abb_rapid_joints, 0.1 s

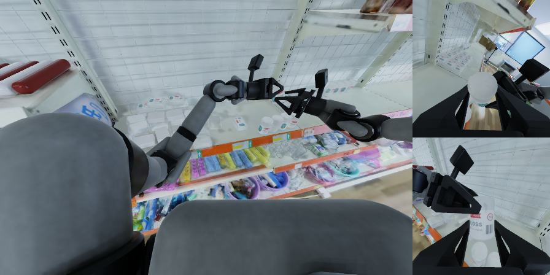R joints -74 77 -95 -98 81 -36 -32, 514 -226 184, 68 73 -7, 73 -68 3, 48. L joints -24 1 -29 -109 59 49 -5, 530 -202 207, 28 -95 -10, -80 -29 52, 48. Torso joints 708. Base. Camera 64 62 434, 69 -1 -72, -1 -100 1
T_ROB_R: MoveAbsJ [-74.5,77.1,-95.0,-98.4,81.0,-36.5,-32.0], vmax, fine, tool0;
T_ROB_R: g_MoveTo 48.1;
T_ROB_L: MoveAbsJ [-24.0,1.2,-28.9,-109.1,59.3,48.7,-5.0], vmax, fine, tool0;
T_ROB_L: g_MoveTo 48.0;
Set_torso [708.1];
Set_base [0.0,0.0,0.0];

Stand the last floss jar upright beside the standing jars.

T_ROB_R: MoveAbsJ [-66.3,73.7,-92.9,-95.9,83.5,-49.0,-34.3], vmax, fine, tool0;
T_ROB_R: g_MoveTo 29.6;
T_ROB_L: MoveAbsJ [-28.7,3.4,-31.1,-110.3,54.8,50.4,-4.2], vmax, fine, tool0;
T_ROB_L: g_MoveTo 30.0;
